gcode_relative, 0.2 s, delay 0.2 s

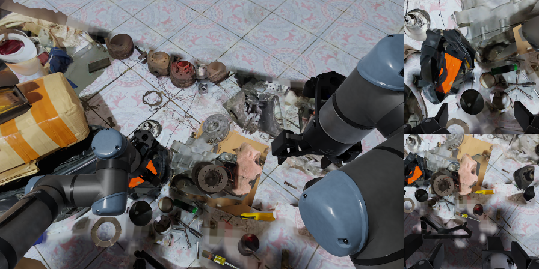R 330 -214 672, 0 10 -100, 0 -100 -10, 87. L 409 182 312, 13 -8 -99, -50 -87 0, 88. Camera 74 -32 1254, 46 3 -89, 7 -100 0

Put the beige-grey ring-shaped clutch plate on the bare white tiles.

T2 G91 G1 X0.0 Y0.7 Z0.8 A-0.1 B-0.1 C0.0 S87.6
